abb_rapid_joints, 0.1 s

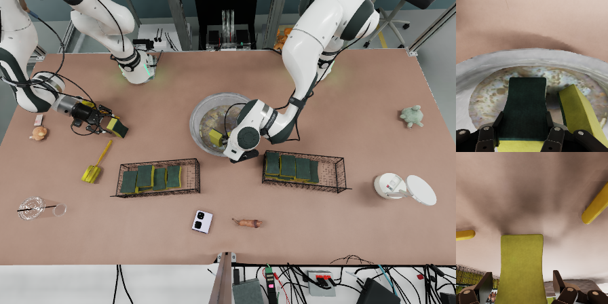R joints 0 17 -34 -146 68 111 16, 372 -574 59, 22 76 -61, -96 28 1, 76. L joints -41 44 0 -81 -20 110 -48, 450 45 83, -42 -11 -90, 29 -96 -2, 51. Camera 829 25 931, -34 -1 -94, 0 100 -1
T_ROB_R: MoveAbsJ [-0.1,17.4,-34.0,-146.2,68.1,111.4,16.3], vmax, fine, tool0;
T_ROB_R: g_MoveTo 75.7;
T_ROB_L: MoveAbsJ [-41.1,43.9,0.2,-81.0,-20.2,109.5,-47.6], vmax, fine, tool0;
T_ROB_L: g_MoveTo 50.5;

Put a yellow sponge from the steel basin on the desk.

T_ROB_R: MoveAbsJ [-0.3,11.0,-37.4,-142.9,53.5,105.3,21.6], vmax, fine, tool0;
T_ROB_R: g_MoveTo 75.9;
T_ROB_L: MoveAbsJ [-40.9,30.5,0.6,-93.8,-20.9,110.1,-48.5], vmax, fine, tool0;
T_ROB_L: g_MoveTo 9.3;
